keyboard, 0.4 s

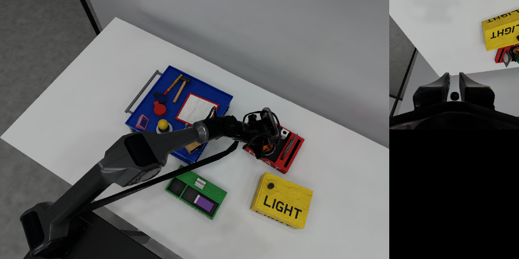R 361 531 -108, 38 83 41, -72 -1 69, 15. L 247 761 290, 76 64 7, -10 0 100, 12. Camera 835, 0 92 39, 100 0 0

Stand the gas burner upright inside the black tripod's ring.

R> s1 x1 L> a2 f4 w5 k1 j1 x12
